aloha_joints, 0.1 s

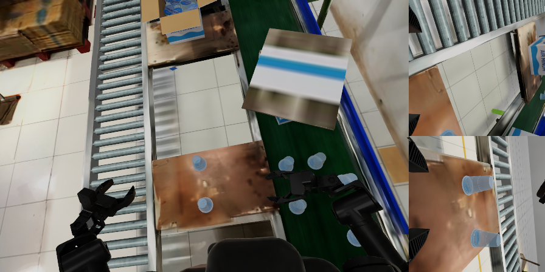R joints 19 -35 3 -117 -9 10 69, 291 -110 100, 9 91 -40, 99 -12 -6, 71. L joints 27 27 46 -132 15 52 -54, 368 443 185, 76 -31 -56, -37 -93 1, 94. Camera 160 -2 1032, 38 12 -92, -9 -98 -16
[0.469, 0.469, 0.809, -2.295, 0.262, 0.903, -0.940, 1.00, 0.325, -0.607, 0.056, -2.036, -0.163, 0.169, 1.205, 0.75]

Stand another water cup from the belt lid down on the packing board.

[0.469, 0.469, 0.809, -2.295, 0.262, 0.903, -0.940, 1.00, 0.510, -0.630, -0.159, -1.957, -0.171, -0.031, 1.287, 0.76]
